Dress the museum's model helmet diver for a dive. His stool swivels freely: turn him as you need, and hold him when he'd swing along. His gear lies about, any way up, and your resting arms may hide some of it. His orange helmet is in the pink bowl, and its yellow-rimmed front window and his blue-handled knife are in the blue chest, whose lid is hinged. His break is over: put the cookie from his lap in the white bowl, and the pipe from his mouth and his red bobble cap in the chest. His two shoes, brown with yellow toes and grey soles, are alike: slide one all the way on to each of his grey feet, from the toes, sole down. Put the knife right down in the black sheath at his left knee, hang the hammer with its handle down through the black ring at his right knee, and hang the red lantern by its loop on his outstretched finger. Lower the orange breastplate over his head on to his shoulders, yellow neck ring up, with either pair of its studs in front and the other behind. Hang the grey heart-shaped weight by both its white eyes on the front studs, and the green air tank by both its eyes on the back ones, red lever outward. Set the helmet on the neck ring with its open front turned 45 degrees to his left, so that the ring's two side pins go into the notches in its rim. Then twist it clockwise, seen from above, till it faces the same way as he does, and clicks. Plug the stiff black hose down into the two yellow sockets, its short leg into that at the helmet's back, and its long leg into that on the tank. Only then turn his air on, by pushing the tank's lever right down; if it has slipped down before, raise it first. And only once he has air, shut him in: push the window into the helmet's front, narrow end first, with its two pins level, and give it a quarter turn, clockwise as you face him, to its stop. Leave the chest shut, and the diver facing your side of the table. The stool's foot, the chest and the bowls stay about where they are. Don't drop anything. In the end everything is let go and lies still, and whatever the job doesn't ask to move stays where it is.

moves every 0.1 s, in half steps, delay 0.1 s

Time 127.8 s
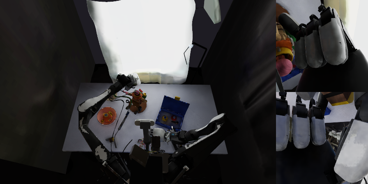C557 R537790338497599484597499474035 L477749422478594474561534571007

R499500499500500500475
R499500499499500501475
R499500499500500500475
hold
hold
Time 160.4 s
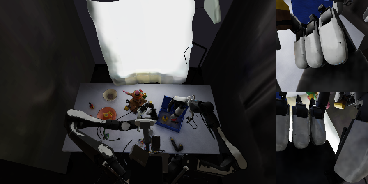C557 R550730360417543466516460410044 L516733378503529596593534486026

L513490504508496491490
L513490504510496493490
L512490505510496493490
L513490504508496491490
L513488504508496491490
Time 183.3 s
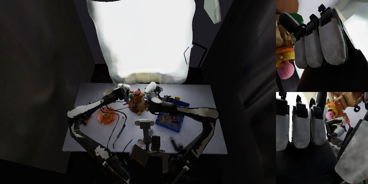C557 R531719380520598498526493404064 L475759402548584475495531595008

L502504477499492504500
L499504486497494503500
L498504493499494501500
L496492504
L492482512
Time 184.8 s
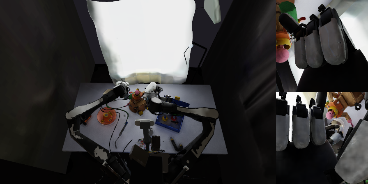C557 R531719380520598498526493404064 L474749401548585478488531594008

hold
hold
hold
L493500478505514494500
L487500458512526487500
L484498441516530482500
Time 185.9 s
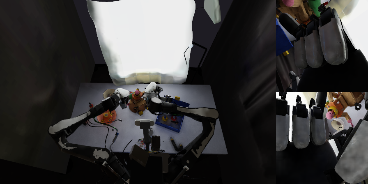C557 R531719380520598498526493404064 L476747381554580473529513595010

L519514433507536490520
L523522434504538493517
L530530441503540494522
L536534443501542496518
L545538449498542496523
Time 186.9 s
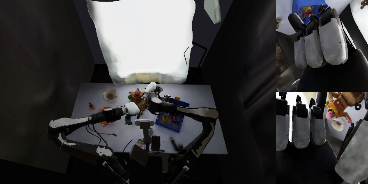C557 R531719380520598498526493404064 L490759360539577450575505566048

L556534475498528496514
L560540476500532497512
L557542479500528497509
L560544479503530497507
L561546475498528496506
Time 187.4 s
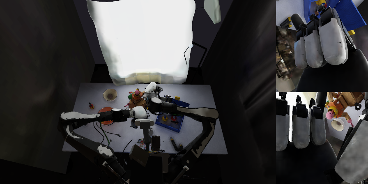C557 R531719380520598498526493404064 L503768355528577442588503547059

L560546476500528497505
L545532481500520497500
L536528484501516499500
L531526485499512499500
L525526488500510500500
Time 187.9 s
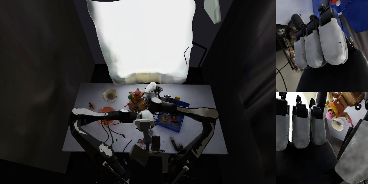C557 R531719380520598498526493404064 L513775352520576439595501533060

L521522489500510500500
L519518488499508499500
L517516491501508499500
L514514491499506499500
L514514491499506499500
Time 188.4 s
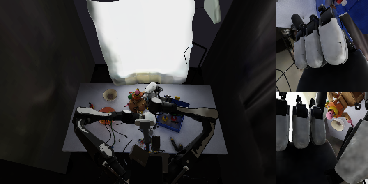C557 R531719380520598498526493404064 L516778351517577438596500527060

L512514492
L510512493500504500500
L505508494
L503504497
hold
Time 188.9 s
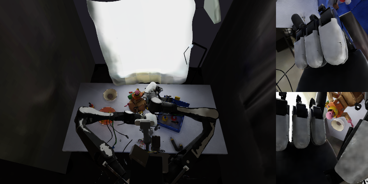C557 R531719380520598498526493404064 L518780350516577438597500525060

hold
L500518497
L500532497
L500536494
L501528496
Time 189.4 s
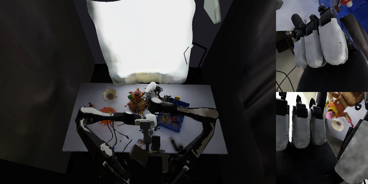C557 R531719380520598498526493404064 L518785350515577439597500524060

L503520497
L503516497
L503516497
L500516497
L500518497
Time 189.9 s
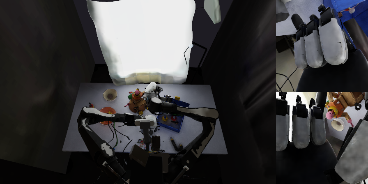C557 R531719380520598498526493404064 L518789349515577438597500524060

L501516499
L501510499
L501504499
L501502499500500500460
L501500499500500500460
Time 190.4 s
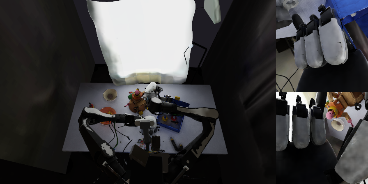C557 R531719380520598498526493404064 L518791349515577438597500524052

L501500499500500500460
L501500499500500500461
L500500500500500500461
L499500499499500499461
hold
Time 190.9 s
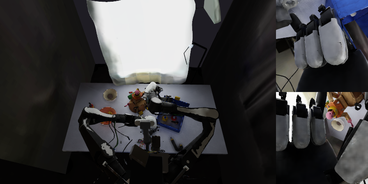C557 R531719380520598498526493404064 L518791349516577438597500524043

hold
hold
hold
L500482500
L500464497
L504432498
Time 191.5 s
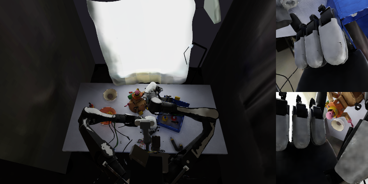C557 R531719380520598498526493404064 L518790348516576437597501525043

L502412504
L495434517517502505490
L488464527530504514490
L493482537537498515490
L501482550546498510490
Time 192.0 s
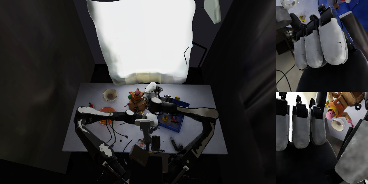C557 R531719380520598498526493404064 L518777350512581442597504525043

L508478551544494502490
L508480548541492500490
L503486547541492497490
L498494547545494498490
L486504544545494501490
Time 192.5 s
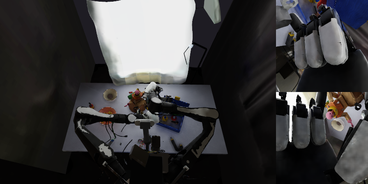C557 R531719380520598498526493404064 L519774362512596474595497532043

L483508536541494500490
L484504529541494503490
L487498529540492504490
L500484524534490504490
L508472527536490506490
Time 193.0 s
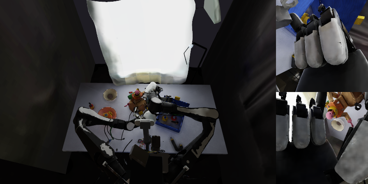C557 R531719380520598498526493404064 L513774373507599515593488536043

L515462525533488506490
L519458523530488509490
L518456522529488513490
L515456522526488516490
L507466522523486519490
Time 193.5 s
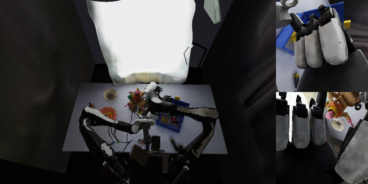C557 R531719380520598498526493404064 L513765381493591541590488541043

L501476525523486519490
L493486529524484522490
L486492533524484522490
L483498530522484520490
L483502528519486518490
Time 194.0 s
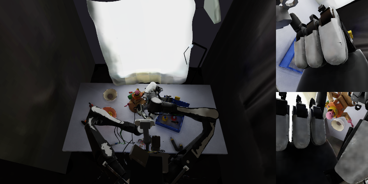C557 R531719380520598498526493404064 L510760388470577556586497551043

L484506520515488514490
L489502517510494509490
L492500514509496505490
L492498514506498503490
L491498513504498504490
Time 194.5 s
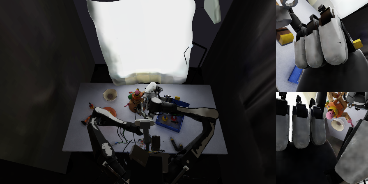C557 R531719380520598498526493404064 L506761393458568561582500557043

L491498513504498504490
L491498513504498504490
L492498512
L497498506
L500496503
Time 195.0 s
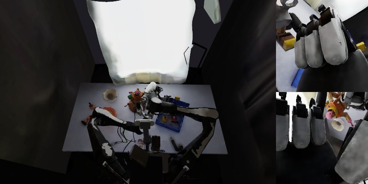C557 R531719380520598498526493404064 L504762395456566561581501558043

hold
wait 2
L500494503504500498490
L497492503
L495494506
L493496507
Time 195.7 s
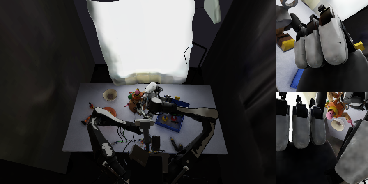C557 R531719380520598498526493404064 L504761395456565563582499558043

L493498507
L493498507
L496498507
L495498509
L495498509
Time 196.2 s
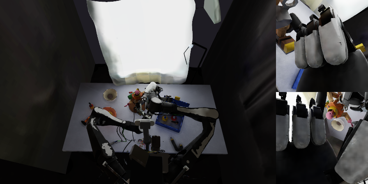C557 R531719380520598498526493404064 L503761396456565562582500558043

L493496510
L495496509
L495496509
L495496509
L493498510
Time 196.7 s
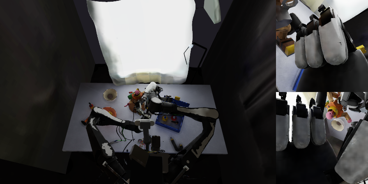C557 R531719380520598498526493404064 L502761398456565563582500557043

L492500512
L491500513
L491502513
L491506510
L495504506
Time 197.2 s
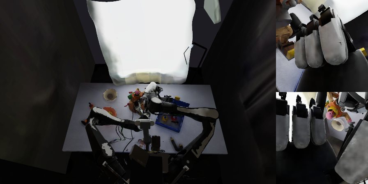C557 R531719380520598498526493404064 L501761400457565563582499558043

L497502503
hold
hold
L499500501501500499526
L499500501501500499526
L499500501501500501522
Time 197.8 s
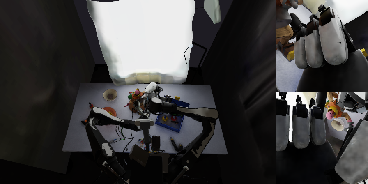C557 R531719380520598498526493404064 L501761401457564563582498557050

L499502499500498500513
L499502499500500500509
L501500499500500500506
L501502499500500500505
L501500499499500499505
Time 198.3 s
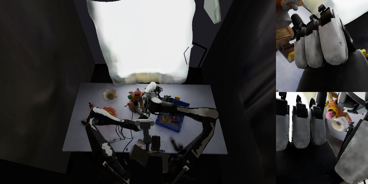C557 R531719380520598498526493404064 L500761401456564563581498558058

L500500500500500500505
L507490493
L513482482
L526466466
L536452455
L530468465
L519488482
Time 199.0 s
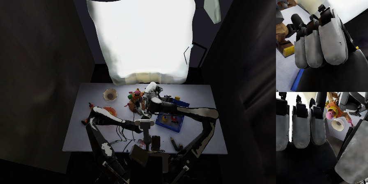C557 R531719380520598498526493404064 L504754395456563564581498558058

L503500494
hold
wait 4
L494500492490494491500
L487498482479488478500
L482492475476486473500
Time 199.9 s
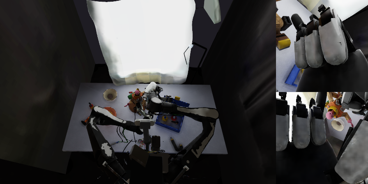C557 R531719380520598498526493404064 L505755392458569559580498560058

L481490474478486474500
L475494471476484475500
L473496470476484475500
L468498470475484477506
L462500470474484478506
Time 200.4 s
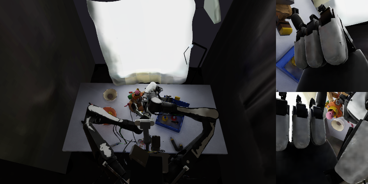C557 R531719380520598498526493404064 L500755385470588537570494571059

L454502471474480478508
L448502471475480480507
L442504471475478483508
L437506471475478483507
L432508473475476483508
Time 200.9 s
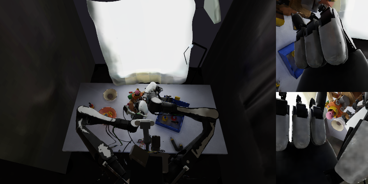C557 R531719380520598498526493404064 L490757377484598511557500582063

L428508472477474484507
L428506472480472484508
L428504472481470482508
L430502473484468482509
L430500473487466482507
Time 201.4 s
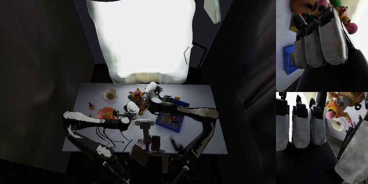C557 R531719380520598498526493404065 L476759369501599490539509592068

L433500476492466485508
L433498479494464486507
L434496483498464487509
L436494487502462489508
L437494491507462490509
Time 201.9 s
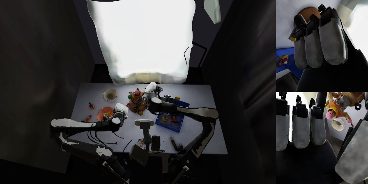C557 R531719380520598498526493404065 L463760363521597486512512599073

L440494497508464491507
L443494502511466494508
L445494506512464492507
L448500512511464491507
L448504515511464491506
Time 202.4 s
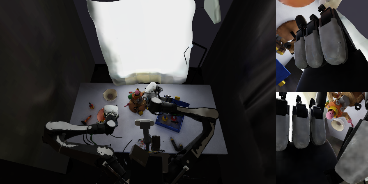C557 R531719380520598498526493404065 L452759362534594502481505598079

L450510519510466493505
L448514520508464494500
L451522523507464493500
L451528523504464493500
L460532520501468493500
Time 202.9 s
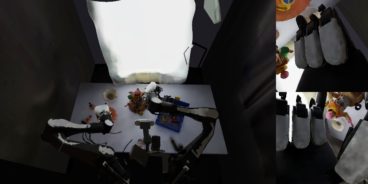C557 R531719380520598498526493404065 L440761367539590522451500587081

L465528517503472494500
L472524512501478496500
L483516506501486499500
L488514508501490499500
L490516507501490499500
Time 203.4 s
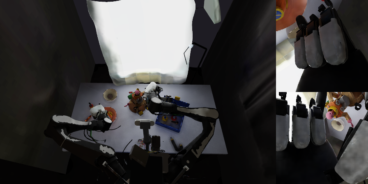C557 R531719380520598498526493404065 L433766370538587531435501576081

L490516507501490499500
L492516506500492500500
L492514506499492499500
L490514507500492497500
L492512506501492499500
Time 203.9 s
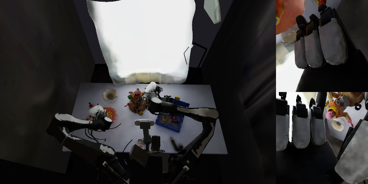C557 R531719380520598498526493404065 L431769372537586535429502570081

L494508503
L500504500
hold
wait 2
L507516507
L510526512
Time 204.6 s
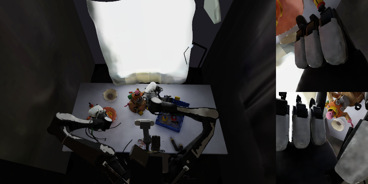C557 R531719380520598498526493404065 L430771372536586537427501568081

L515530511
L514528508
L512520508
L509516508
L507514507
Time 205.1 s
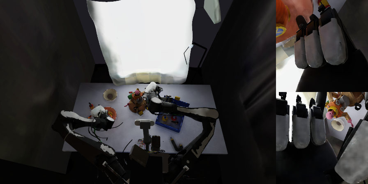C557 R531719380520598498526493404065 L433776375536586536427502568081

L507514507
L507516507
L506514505
L504508504
L501504501
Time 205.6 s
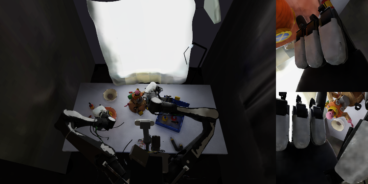C557 R531719380520598498526493404065 L434779376536586536427502568081

L501500501500502500460
L500500500500502500460
L499500501500500500460
L499500501500500500460
L499500501500500500460
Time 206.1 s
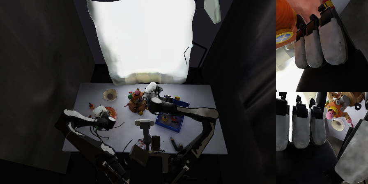C557 R531719380520598498526493404065 L434779376536586536427502568069

L500498500500500500460
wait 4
L500484500
L500468500
L500448503
L496436504
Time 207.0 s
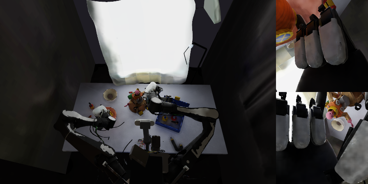C557 R531719380520598498526493404065 L435776375537587534428504569069

L493420505
L494410503
L506408514506502497490
L519414520506508497490
L545426536505520494490
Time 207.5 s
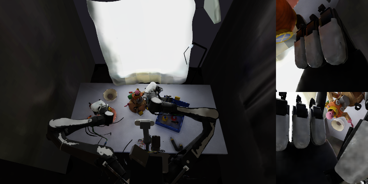C557 R531719380520598498526493404065 L437757377537587532431503573069

L566436547507530493490
L577442552508536491490
L578444551508536494490
L584444548507536495490
L588442549505538494490
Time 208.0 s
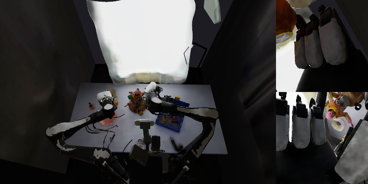C557 R531719380520598498526493404065 L450744386546586524452501588069

L593438550504536493490
L591434552504534493490
L590430550505532494490
L590428550505532494490
L590430547504532496490
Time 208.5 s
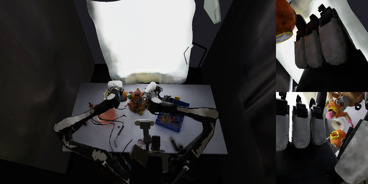C557 R531719380520598498526493404065 L468730397552584511479500598069

L592432547503534497490
L585456538501532501490
L573480530501528501490
L557496520500522503490
L543500515499516501490
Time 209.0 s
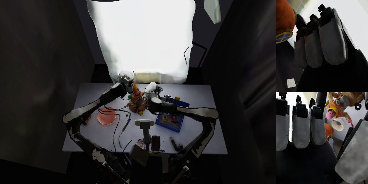C557 R531719380520598498526493404065 L485720406553585499504499600069

L529508510499512501490
L520514508499508501490
L514516505500506503490
L513512504
L513510504499504501490
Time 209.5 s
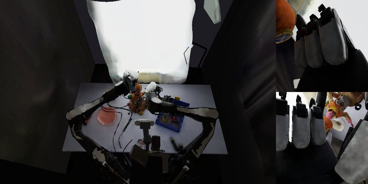C557 R531719380520598498526493404065 L491723408550586493512500599069

L512510505499506501490
L512512505
L509508502
L504502501
hold
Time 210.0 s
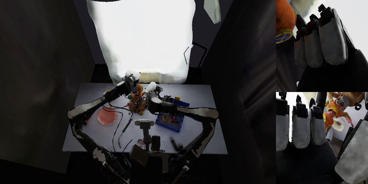C557 R531719380520598498526493404065 L492726408550586491515502599069

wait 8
R476512491503490494500
R448524482508480488500
R440526480508476488500
R435532479508472488496 L500502500501502501490
R436536481508472488500 L500506500
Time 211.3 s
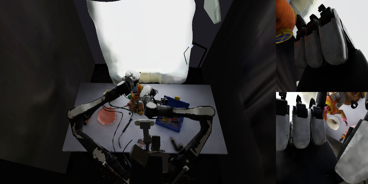C557 R523722378525597505535496406065 L493725409550586492515501599069

R441538481505476491500 L499506501
R437544486504474490495 L497508500501500501490
R436546495505472488495 L497508500
R442546498504472490500 L497508500503500503490
R442546504505474491491 L497510500
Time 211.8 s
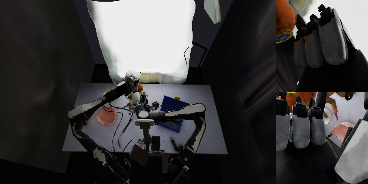C557 R510731376530594516553497415063 L493726409549587493516499599069

R438544511507474490492 L499510499
R442540509507478490494 L499508499
R437534510509476490491 L499510499
R433532514512476490492 L499510499
R440528512510478493494 L499510499
